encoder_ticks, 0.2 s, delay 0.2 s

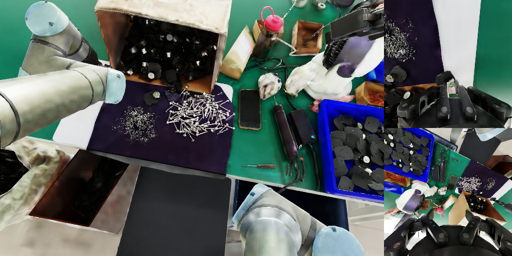R joints 45 -127 111 -96 -71 -41, 373 -362 433, 48 -1 -88, -1 100 -2, 88. L joints 68 -64 108 -152 -92 5, 642 173 62, 27 -14 -95, 46 89 0, 24. Camera 81 19 747, 42 -15 -90, -18 -98 8
2565,598,3308,957,1241,1583,88,2817,1323,3277,316,1001,2104,24

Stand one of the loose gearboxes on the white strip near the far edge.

2565,598,3308,957,1241,1583,88,2875,1353,3248,315,973,2194,0
